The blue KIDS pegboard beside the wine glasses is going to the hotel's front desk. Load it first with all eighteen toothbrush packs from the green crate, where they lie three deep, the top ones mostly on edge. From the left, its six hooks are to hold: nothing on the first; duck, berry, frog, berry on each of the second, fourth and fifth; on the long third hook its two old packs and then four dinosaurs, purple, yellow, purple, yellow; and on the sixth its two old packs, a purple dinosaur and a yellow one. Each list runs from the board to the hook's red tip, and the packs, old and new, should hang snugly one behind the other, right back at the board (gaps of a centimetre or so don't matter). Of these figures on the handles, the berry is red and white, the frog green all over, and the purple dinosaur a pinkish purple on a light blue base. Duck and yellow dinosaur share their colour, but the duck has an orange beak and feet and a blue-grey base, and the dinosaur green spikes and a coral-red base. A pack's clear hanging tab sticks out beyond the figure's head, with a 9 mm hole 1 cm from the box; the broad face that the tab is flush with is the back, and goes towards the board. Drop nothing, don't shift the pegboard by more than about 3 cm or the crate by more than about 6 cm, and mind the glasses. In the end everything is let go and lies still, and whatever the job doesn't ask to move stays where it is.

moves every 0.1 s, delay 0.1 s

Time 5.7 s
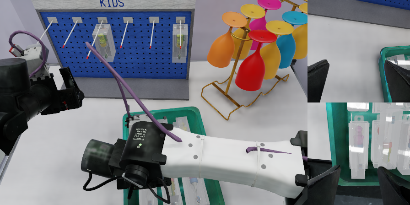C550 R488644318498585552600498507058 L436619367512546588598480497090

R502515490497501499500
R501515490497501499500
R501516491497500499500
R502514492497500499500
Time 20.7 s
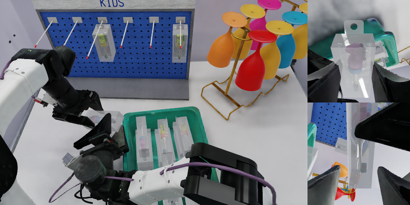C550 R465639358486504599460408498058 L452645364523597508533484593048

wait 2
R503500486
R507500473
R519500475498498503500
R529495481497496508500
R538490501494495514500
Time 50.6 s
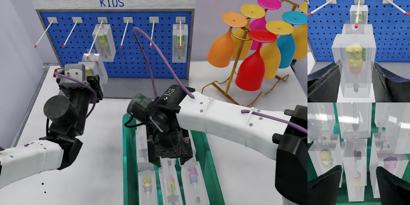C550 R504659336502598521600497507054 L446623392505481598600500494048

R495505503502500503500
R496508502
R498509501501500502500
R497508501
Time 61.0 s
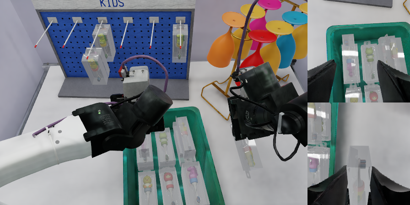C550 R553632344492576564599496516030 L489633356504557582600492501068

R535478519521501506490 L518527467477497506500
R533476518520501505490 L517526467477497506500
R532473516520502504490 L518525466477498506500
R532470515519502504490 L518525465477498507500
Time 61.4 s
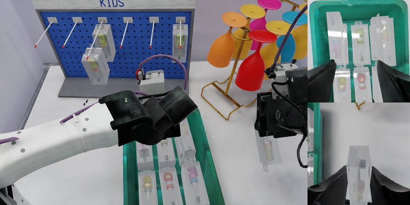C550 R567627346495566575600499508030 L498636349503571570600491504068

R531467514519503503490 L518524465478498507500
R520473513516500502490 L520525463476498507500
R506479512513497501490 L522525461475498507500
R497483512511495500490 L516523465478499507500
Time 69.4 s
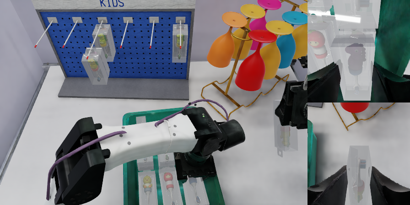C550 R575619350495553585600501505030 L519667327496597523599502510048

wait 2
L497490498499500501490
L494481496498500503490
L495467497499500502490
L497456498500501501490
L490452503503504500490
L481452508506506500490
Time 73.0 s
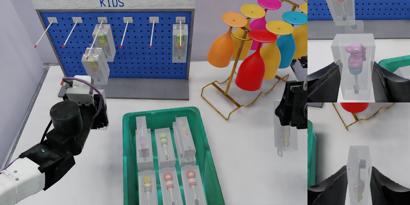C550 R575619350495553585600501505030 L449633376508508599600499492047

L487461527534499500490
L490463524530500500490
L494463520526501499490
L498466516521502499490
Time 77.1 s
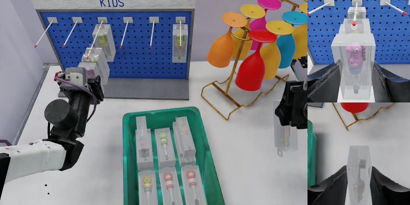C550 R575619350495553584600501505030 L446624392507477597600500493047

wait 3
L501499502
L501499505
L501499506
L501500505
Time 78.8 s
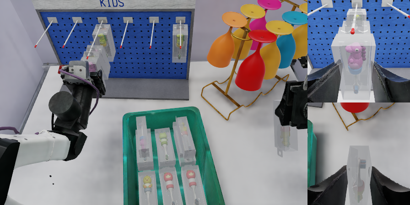C550 R575619350495553584600501505030 L447624399507477597600501493047

L500499509
L500499509
L500499508
L500500506
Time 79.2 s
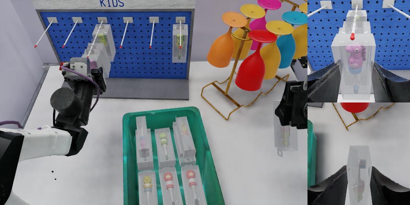C550 R575619350495553584600501505030 L447623402507477597600501493047

L500501503
hold
hold
hold
R504498500498504506490 L500501500500500499536
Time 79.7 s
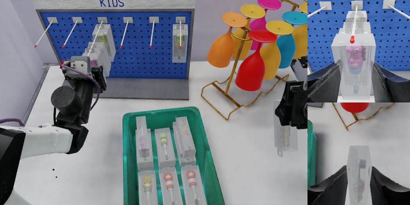C550 R575619350495553584600501505030 L447624402507476597600501493047

R508496501496508512490 L500501500500500499536
R512493501494512518490 L499501487500500499530
R513490501493514522490 L499503475
R510488500493513524490 L499505463
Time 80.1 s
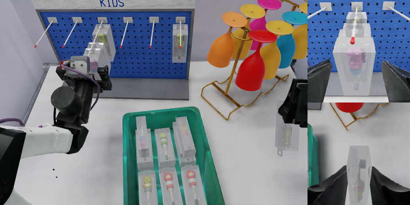C550 R579619350498556583599512494030 L447623402507476597600501493082

R507489499493513524490 L499505453
R506490498493513525490 L509501454500501497500
R505490498492514525490 L519501458499503495500
R504491498493513523490 L531502468498505492500
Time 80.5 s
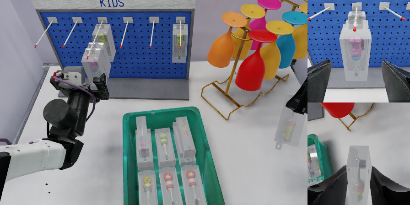C550 R583618352498561579593531478030 L449621390509473596599498490082

R502491497494512521490 L536505475497506490500
R501492497495510519490 L538508480495506489500
R501492497495510518490 L538507483495506489500
R502491499495510517490 L538504484496506488500
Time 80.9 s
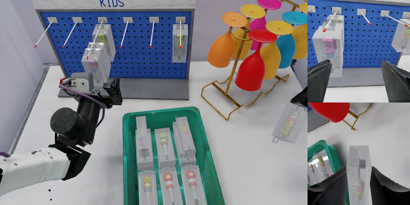C550 R586617352497565576583545466030 L462619383516471594597489480082

R502492500495510517490 L539500486497506488500
R501493499496508513490 L529499491497503491500
R501494498496508513490 L530496492498503491500
R500493498496509514490 L531495491498503490500
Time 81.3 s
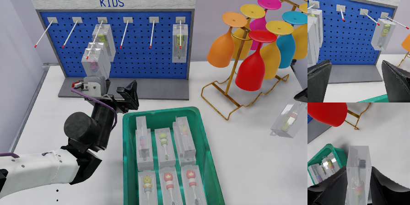C550 R587616353495567574574552457030 L473617379520471593594479473082

R502492500496510515490 L539495489498504489500
R501493500497508513490 L531498491498503492500
R501494500497508513490 L531497491498502492500
R500494500496509514490 L531496491499502491500
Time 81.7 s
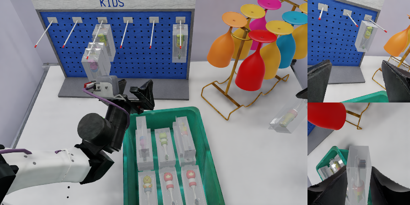C550 R588616354495569572564558450030 L484615376523469592590471467082

R501493501496510515490 L540494489499504490500
R501493501497508513490 L532497490499503493500
R500494501497509513490 L530497490498503493500
R500494500496509514490 L531495490498502492500
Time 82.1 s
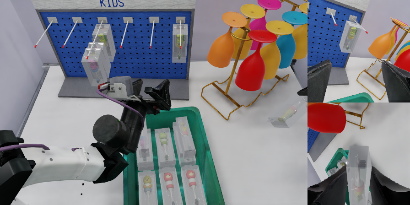C550 R589616355494571570552562442030 L496612373526466591585463462082

R500493502496510515490 L540494488498504491500
R500493501496508513490 L534499489498503494500
R499494501496509513490 L532501489498503494500
R498495502496510514490 L532500489498502494500
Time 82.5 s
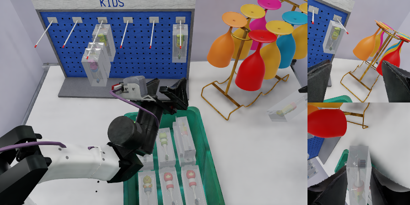C550 R590616357492572568542565436030 L506610370527464589580457458082

R499495503496511515490 L541497488498504492500
R499495502496509513490 L534499488498503495500
R499495503496509513490 L533500488498503495500
R498494503496510514490 L533501488498503494500
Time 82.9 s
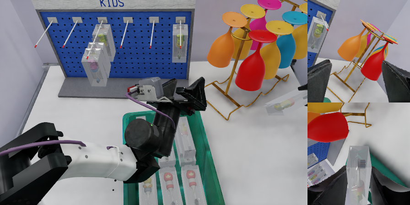C550 R590617359491574566528566430030 L518606367528460587574451454082

R498495504496511515490 L542499487498504493500
R498495503496509513490 L535503488498504495500
R497496504496509513490 L535503488498504496500
R496495505496510514490 L535502488498504495500
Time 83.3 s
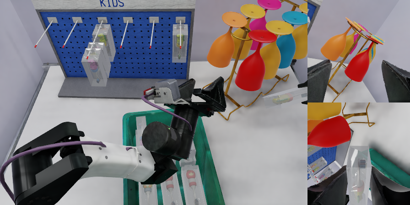C550 R591617360490575565517566427030 L528605364529458586568446450082

R494496506495511516490 L543499487498504493500
R494495504496508513490 L535503487498504496500
R492496507495510515490 L535503493497504497500
R488497509494511518490 L534500500497503498500
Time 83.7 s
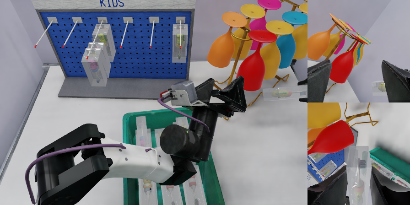C550 R591618362489577563503564423030 L539602361529454584560441447082

R482497512492514522490 L528499502498502498500
R479498515491515524490 L521508500497502503500
R473495515490515525490 L513518497496501507500
R468491514490515525490 L511518497496501508500
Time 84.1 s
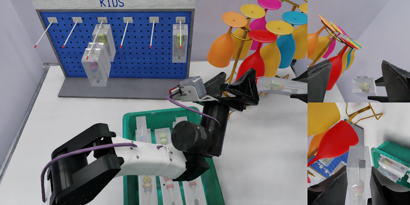C550 R586620367482579559482556419030 L543598363526451583554436445082

R461484509490513524490 L510518497496501508500
R457480504489511523490 L510518497496501508500
R459478499489509521490 L509517497496501507500
R464479495490506518490 L507515497497500506500
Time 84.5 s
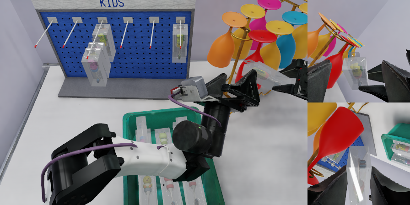C550 R573616371472578556465546418030 L545600362529453584556438446082

R471483492491505514490 L504512498498500505500
R476486490491503512490 L501508500499499503500
R480488490492502510490 L499507502
R483488491493501508490 L499504501
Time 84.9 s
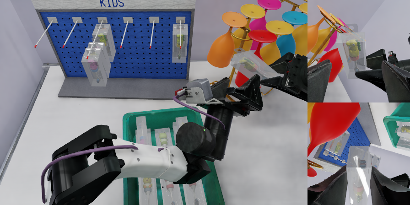C550 R567612370468578553459539418030 L546602362530456584558438447082

R485491492494501507490 L499503501
R486492492495500506490
R487493492495500506490
R488491492495500506490 L498498500
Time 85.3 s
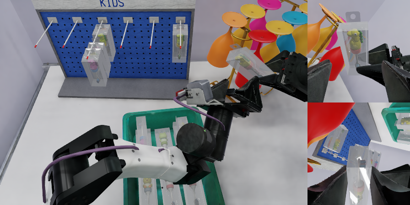C550 R564611370466579551458536417030 L546603362530456585558438447082

R488490492496500506490 L498497500
R490491493496500505490 L498497500
R492495493496500505490 L498497500
R495495493496500504490 L498497500
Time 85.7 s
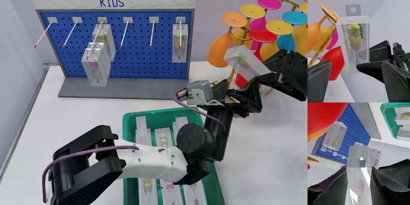C550 R562610370464578551457534417030 L546603362530456585559439447082

R496496494497499504490 L498497500
R496496494497499503490 L499498500
R496495494497499503490
R496496495498499503490
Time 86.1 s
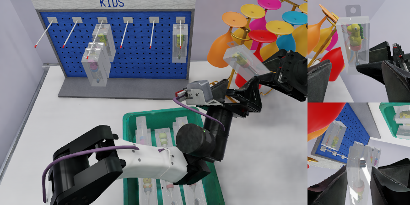C550 R562609369463579550456533416030 L546602362530456584559439447082

R497498496
R498500497
hold
hold
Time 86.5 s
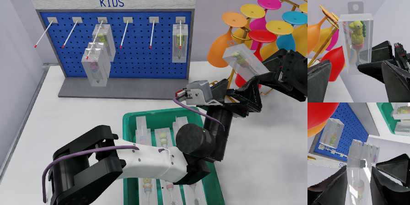C550 R561608368461578548456531415030 L546602362530455584558439447082

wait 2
L501496505
L503493510499501499500
L505490513
L506487517
L507483520499501498500
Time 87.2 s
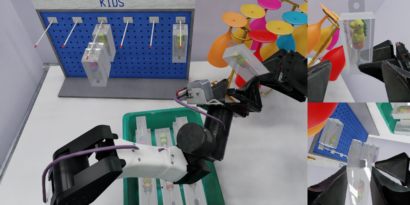C550 R561608368461578548456530415030 L546602363530457585559439448082

L508483520499502498500
L510486520498502498500
L512487518498503499500
L511490514499503499500
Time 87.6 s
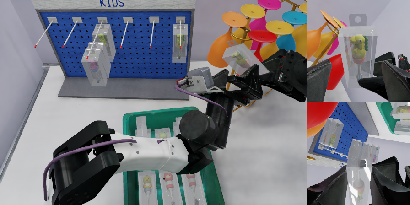C550 R561608368461578548456530415030 L547598369528458586559436450082

L509493509500503500500
L507495505500503500500
L506495503501503499500
L505493503501503499500
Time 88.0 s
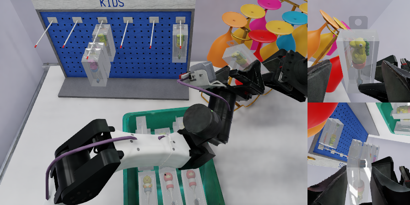C550 R561608368461578548456530415030 L548598370528459587559437451082

L505492503501503498500
L504493503501503499500
L503494502
L501498501
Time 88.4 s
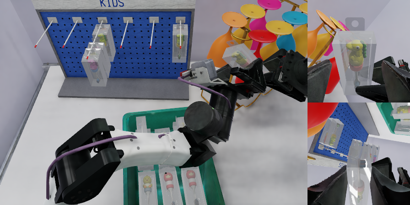C550 R561608368461578549456531415030 L549597371530458586557436449082

hold
hold
hold
hold
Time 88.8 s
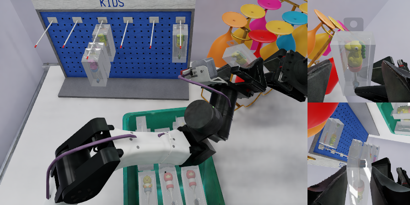C550 R561608368461578549456531415030 L550597371531458585557436448082

hold
L499499500500499499460
L499499500500499499460
L499499500500499499464
L500498499500500499487
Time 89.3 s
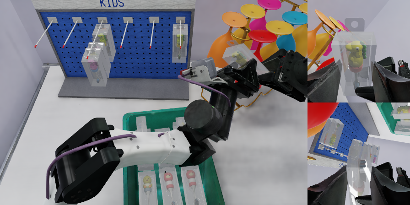C550 R561608368461578549456531416030 L549597371530458585557437448048

L500499499500500499488
L500498499500500499489
hold
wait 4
R500501500499500500534
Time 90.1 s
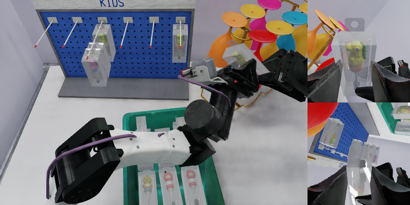C550 R561608368461578549456531416032 L550597371530458585557436448047

R500501500499500500534
R501501500499500500529
hold
L499502500
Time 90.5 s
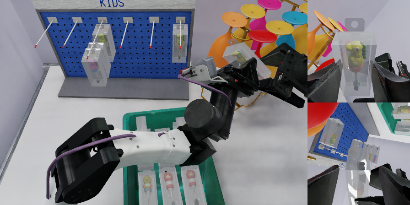C550 R561608368461578549456531416063 L550596371530457585557436448047

L499502501
L499502500
L499502500
L499502500
L499502500
L499502500
R503493496 L485506501500498503490
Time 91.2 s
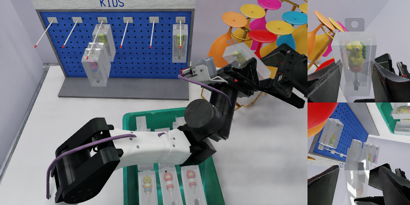C550 R561608368461579548456530415063 L549596371530457585557436448048

R506486492 L470510502499496507490
R509479487 L458513503499494510490
R506482485501497498500 L446500504500492509490
R500489483501494497500 L440485505502491507490
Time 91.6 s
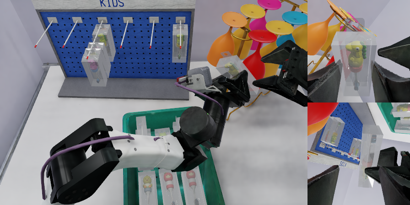C550 R563603365462578549456532416063 L541607372532465588566442453048

R494496483500491496500 L439482504503492506490
R488503483501488495500 L441488503502492508490
R483505484502485493500 L444496503501492509490
R479509484503483492500 L446500503501492511490
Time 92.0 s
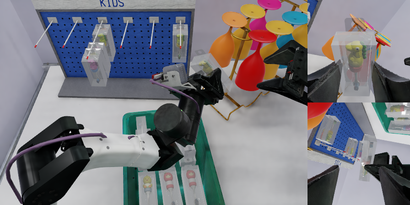C550 R561603362461580546464533413063 L526606374527467590573446458048

R476512483503482491500 L448502503501493512490
R477515482503483490500 L448503503501493512490
R478516483504484490500 L449504503501494513490
R479516485505484489500 L450505502500494514490
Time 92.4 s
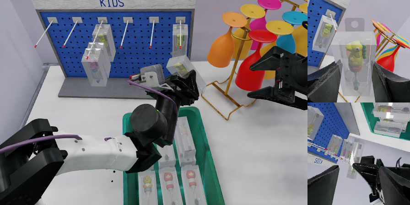C550 R553607358460583539482535408063 L511608376522469593580452465048

R480516487506484489500 L452507502500495515490
R481515490506484489500 L453508501500495515490
R481515491506484489500 L454510502500495515490
R481515491506484490500 L454512502499496515490
